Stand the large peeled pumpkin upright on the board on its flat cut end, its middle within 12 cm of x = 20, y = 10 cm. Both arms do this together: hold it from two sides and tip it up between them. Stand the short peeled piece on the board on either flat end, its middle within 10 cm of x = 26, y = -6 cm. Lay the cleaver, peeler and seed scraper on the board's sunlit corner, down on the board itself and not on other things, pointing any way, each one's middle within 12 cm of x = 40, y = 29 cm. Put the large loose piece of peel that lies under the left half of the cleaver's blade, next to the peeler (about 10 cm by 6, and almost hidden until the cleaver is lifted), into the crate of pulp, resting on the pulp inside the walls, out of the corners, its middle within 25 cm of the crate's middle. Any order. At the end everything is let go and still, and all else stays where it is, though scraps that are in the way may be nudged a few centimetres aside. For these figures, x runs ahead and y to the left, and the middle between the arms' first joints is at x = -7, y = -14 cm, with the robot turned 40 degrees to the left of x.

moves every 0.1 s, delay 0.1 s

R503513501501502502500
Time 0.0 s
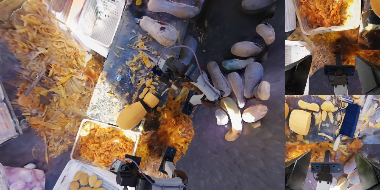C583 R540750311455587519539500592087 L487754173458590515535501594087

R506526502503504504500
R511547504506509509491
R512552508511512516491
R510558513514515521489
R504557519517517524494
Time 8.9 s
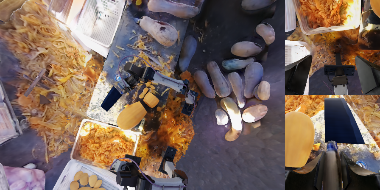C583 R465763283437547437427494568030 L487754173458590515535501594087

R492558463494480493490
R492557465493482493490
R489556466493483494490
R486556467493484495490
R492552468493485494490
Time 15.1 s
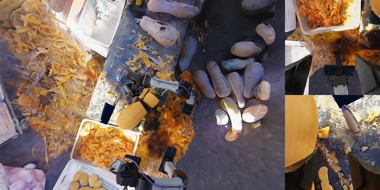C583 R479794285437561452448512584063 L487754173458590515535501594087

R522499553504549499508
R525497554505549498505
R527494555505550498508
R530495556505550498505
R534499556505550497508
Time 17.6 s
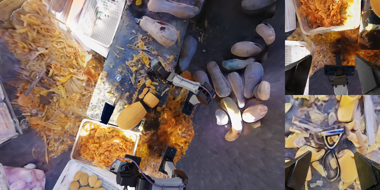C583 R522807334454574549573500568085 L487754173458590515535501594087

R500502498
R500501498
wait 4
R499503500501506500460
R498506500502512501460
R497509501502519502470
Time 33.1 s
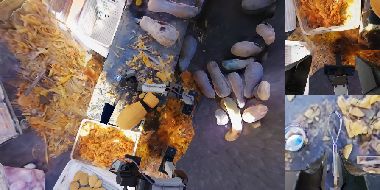C583 R474815327469557576593503536020 L487754173458590515535501594087

R503529500499499494500
R503528500499499494500
R503525500499499494500
R503516500499499496500
R501505501
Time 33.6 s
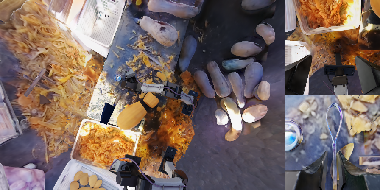C583 R475821327471559575593500536020 L487754173458590515535501594087

R501503500
R501503500
R501503500
R501503500
R501503499
R500503499
R500503499
R500502499
R500502499
R500502499
R500502499499499499480
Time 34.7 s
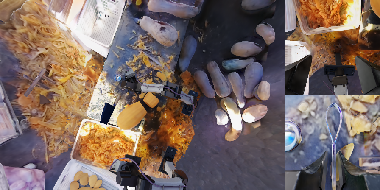C583 R475822327471559575593499537020 L487754173458590515535501594087

R500502499499499499480
R500502498499499500490
R499502497499499500494
R499502497499500500494
R499502497499500500494
R500492497
R500481498
R500464499
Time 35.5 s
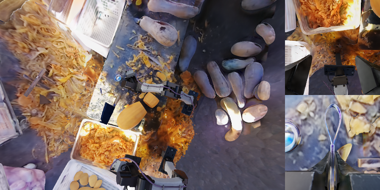C583 R475821328471559575593498537008 L487754173458590515535501594087

R499446499
R499436500
R499428503502501504494
R500435503503502506494
R500442503504502507494
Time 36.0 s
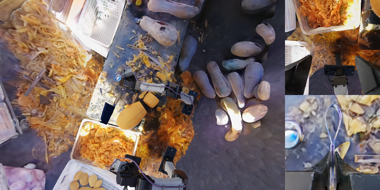C583 R475816327474564572592493539008 L487754173458590515535501594087

R499448504504502507494
R497450505505502508494
R496450505505502509494
R495450505505502510494
R495453506505502509494
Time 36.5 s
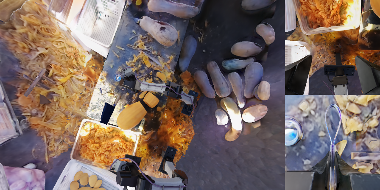C583 R476813326475565572592493539008 L487754173458590515535501594087

R496460505505502508494
R499475504504502505494
R502493503502502501494
R502504502
R501507501
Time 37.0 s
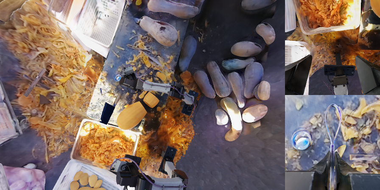C583 R475801328470560575593499537008 L487754173458590515535501594087

R501507500
R500507500
R500507500
R500507500
R500507499
R500507499
R500506499
R501506500
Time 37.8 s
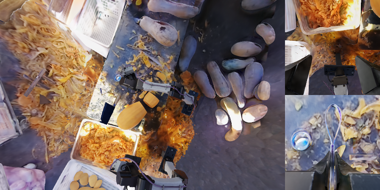C583 R475801328471559575593500537008 L487754173458590515535501594087

R491497492500494499494
R482488484500489499494
R468487472501476500493
R457490460501465501494
R449496452500456502494
R446496450501451504494
R444492450501449506494
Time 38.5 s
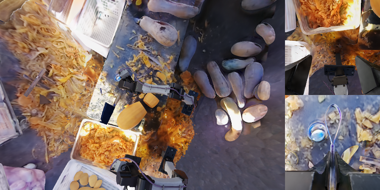C583 R463800317450561561576498565008 L487754173458590515535501594087

R442490449502448507494
R441490447502447507494
R439492444502446508494
R438491441501445508493
R440488440501444509494
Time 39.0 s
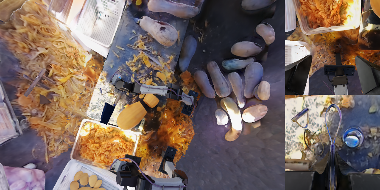C583 R446801303424560525532500595008 L487754173458590515535501594087

R443496437501448509493
R449510435501453507494
R462526440501464503493
R472536446500473501493
R485538460499482499493
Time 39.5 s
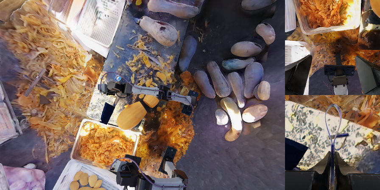C583 R426806286416554490489500599008 L487754173458590515535501594087

R489531473499487501493
R491523483500490503493
R490516487500492505494
R489510487500492507493
R488505487500492508493
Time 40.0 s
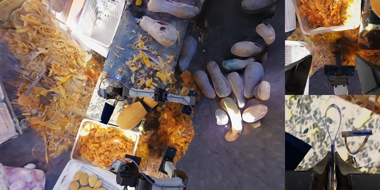C583 R426821283420559487485502599008 L487754173458590515535501594087

R489505487500492508493
R491510487499492507493
R493512487499492506493
R494510487499492505493
R494506487499492505493
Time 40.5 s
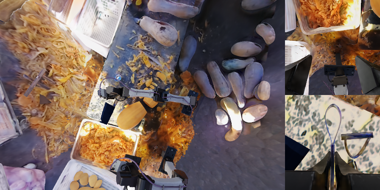C583 R424821283418556487484501599008 L487754173458590515535501594087

R495506487499492504494
R495506487499492504494
R495506487499492504494
R496506488499493503494
R498506491500495502494
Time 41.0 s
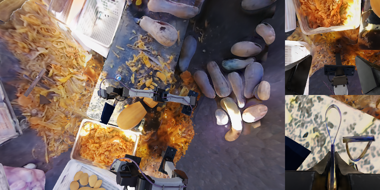C583 R423821281417553483481501598007 L487754173458590515535501594087

R500506493500497500494
R502506495
R502506496
R503506497
R503506498
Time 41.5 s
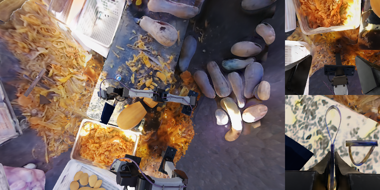C583 R422821280416551481478500597007 L487754173458590515535501594087

R503506499
R503506499
R503506499
R503506500
R503506500
R503506500
R503506500
R503506500
R503505500
R503505500
R503505500
R503505500
R503505500
R502505500
R502505500500500498514
R502504500500500498512
R501503500500500499510
R500501503
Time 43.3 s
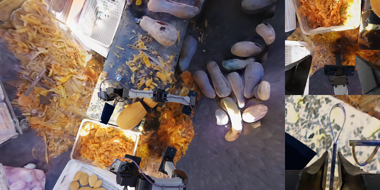C583 R423822279417553480477501597018 L487754173458590515535501594087

R500500504
R500501504
R500501504
R500501503
R500490503
R500480503
R506462504
R511445506
R515434507
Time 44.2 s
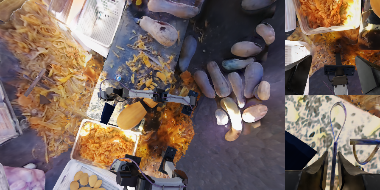C583 R424822278419555480477502597018 L487754173458590515535501594087

R517422508500501504500
R508424508501501508500
R496424507501501512500
R488424508502501516500
R485423509502501517500
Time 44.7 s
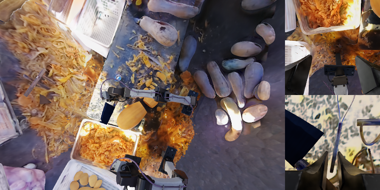C583 R433822278427565479477506597018 L487754173458590515535501594087

R485424509502501517500
R485423509502501517500
R485425508502500517500
R485431507502500516500
R487444504501500514500
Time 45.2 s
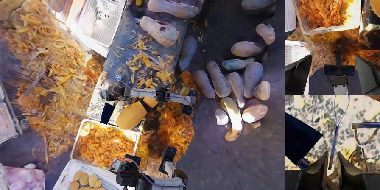C583 R432813280423561480478504597018 L487754173458590515535501594087

R489461500501499511500
R492480498501499507500
R495494498500499503500
R498502498
R499504498
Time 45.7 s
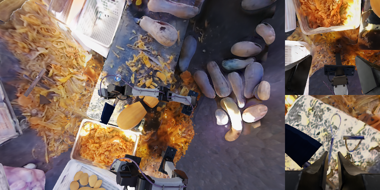C583 R429802281417553481478501598018 L487754173458590515535501594087

R500506498
R500507498
R500507499
R500506499
R500506499
R500506499
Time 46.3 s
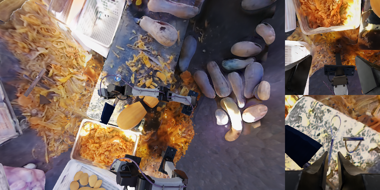C583 R429801280417552481478501597018 L487754173458590515535501594087

R501507500
R501507500
R511495497500502498500
R521483495500504498500
R541467492500511497500
R554440489500518500500
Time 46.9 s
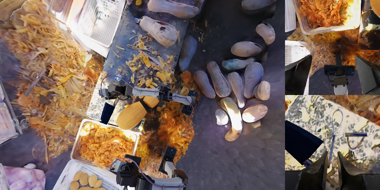C583 R435806280421559481479503598018 L487754173458590515535501594087

R563425485501526504495
R567425483501532506495
R573449486500540503493
R579476492499546499500
R584496497499551495495
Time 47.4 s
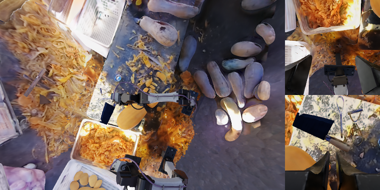C583 R461781269418556506510503599011 L487754173458590515535501594087

R590505500499554493500
R595508503500555492500
R600511506501554492500
R597521510503547492495
R595531513505540492495
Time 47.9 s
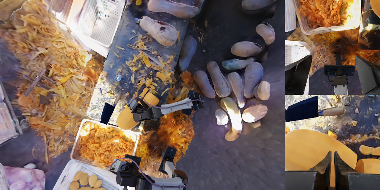C583 R489782260435564542559507580000 L487754173458590515535501594087

R582537516507529493500
R569535516508520495500
R547519518508513498500
R531504518507509500500
R521499518507507499500
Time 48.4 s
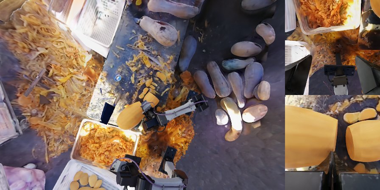C583 R507794259448567554575505566000 L487754173458590515535501594087

R520499517508505498500
R520499517509504497500
R520499517509503496500
R518498515508503496500
R513497511506502497500
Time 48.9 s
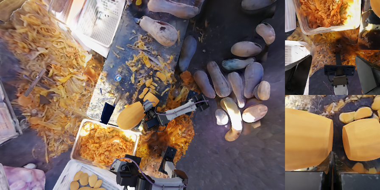C583 R510794262450565558577503563000 L487754173458590515535501594087

R509498507504501498500
R505500504503500498500
R502501501
hold
hold
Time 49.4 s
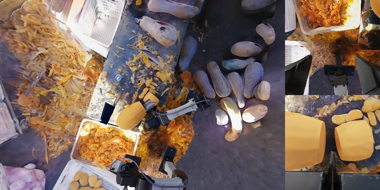C583 R512794264452563561578499563000 L487754173458590515535501594087

R499501499
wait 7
R500513497499502500500
R502524496499504500500
R502535497499505500500
R499543499499505499500
R495544501499505500500
R492541501498504502500
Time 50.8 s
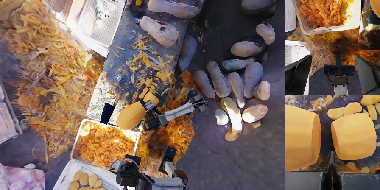C583 R514804264457564563580495560000 L487754173458590515535501594087

R491530507496505503500
R492520512496506503500
R493511514496506503500
R497509513496504501500
R502506510497502500500
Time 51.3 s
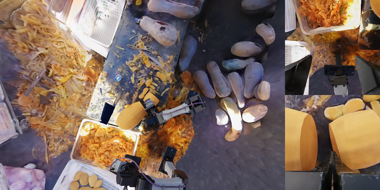C583 R513810268459564564583497556000 L487754173458590515535501594087

R503501509497501500500
R505494508
R507489510
R509485512
R511485515
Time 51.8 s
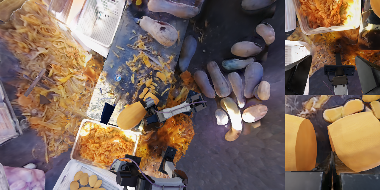C583 R513808269457565562583502556000 L487754173458590515535501594087

R515486517
R517487519501500496500
R519488520502500495500
R520489521502500495500
R522491521502500495500
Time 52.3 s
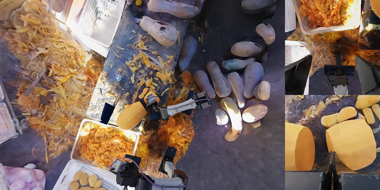C583 R516802273456565562583504556000 L487754173458590515535501594087

R522492522501500495500
R523494522501500495500
R523496522501500495500
R525500522501499494500
R525503522501499494500
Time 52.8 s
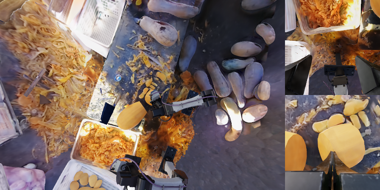C583 R521797281456564563584504554000 L487754173458590515535501594087

R525506522500499494500
R523509521499498494500
R518497516498498495500
R512483511498497497500
R505468505498497500500
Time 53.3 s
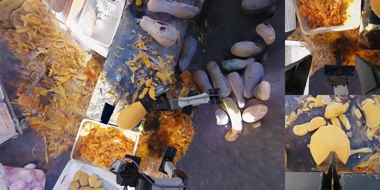C583 R530797289460565565584499554000 L487754173458590515535501594087

R503460503498497500500
R500468501
R501482500
R502494500498499498500
R501497499
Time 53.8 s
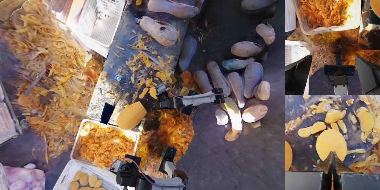C583 R531788290459565564583498555000 L487754173458590515535501594087

R499496499
R497495499497500501500
R496495499
R497496499
R498499499
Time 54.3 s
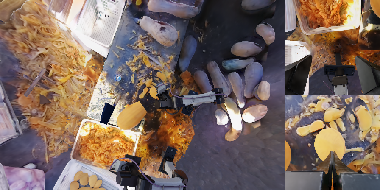C583 R531787290459566563583499555000 L487754173458590515535501594087

hold
hold
hold
R497500495501494501500 L497507506502506501500
R495501489501488502500 L494513511505511502500
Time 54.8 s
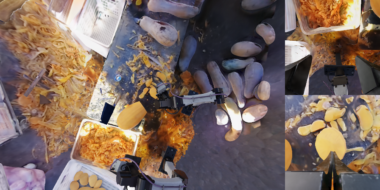C583 R531787290459567562583498556000 L487754173459590515535501594087

R491503478501476504500 L488525522510522504500
R488506469501467506500 L483529531515531508500
R483508461501460508500 L478531539519538511500
R477506457501456509500 L473530544522542514500
R474505454500453510500 L471529547524545515500
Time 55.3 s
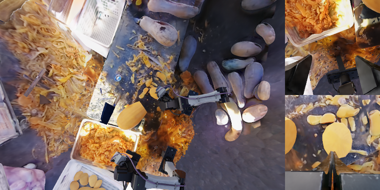C583 R530789281438565544558500581000 L484770180468587537562489578087

R473503451500452511500 L470532548524546515500
R473502449500450512500 L470537549524546513500
R474500447500450513500 L473539548525546513500
R475499447500449513500 L476537548526546513500
R476497447499450514500 L480537547527546513500
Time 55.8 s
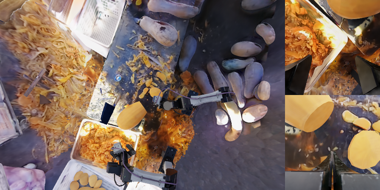C583 R525793266421562503505502600000 L473789193490572568593482533087

R477497448499450514500 L480536549527546512500
R480500448499451513500 L479534551527545512500
R485501455499457512500 L486535552525540509500
R488498461498464511500 L494537549522535505500
R492495472498475510500 L501532541518526501500
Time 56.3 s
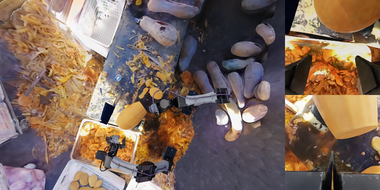C583 R520795252427557462456503590000 L459810208521556580597495478087

R493493480498484509500 L502526535515519499500
R493490487497491509500 L509511522511511496500
R493491491497494508500 L512499513509505494500
R493492492497495507500 L514493507507502492500
R494494493498496506500 L512492506506500492500
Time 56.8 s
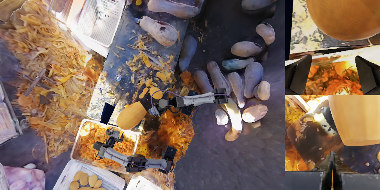C583 R519794248429553453446502584000 L457819216532551580592503461087

R495496494498497505500 L511493505505500492500
R497498497499498503500 L512494505504499491500
R499501498 L510496504504499492500
R501503499 L508498503502499493500
R501503500 L506500502501500495500
